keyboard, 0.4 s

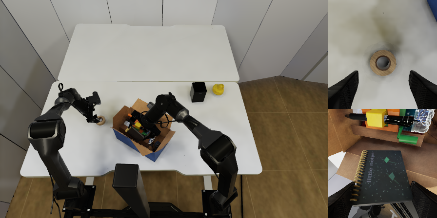R -91 793 392, -54 83 -15, 76 41 -50, 76. L -341 921 547, 24 96 13, 47 0 -88, 73. Camera 997, 2 84 54, 100 -3 0

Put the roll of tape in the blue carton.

R> d1 f55 x7 L> d2 f39 w4
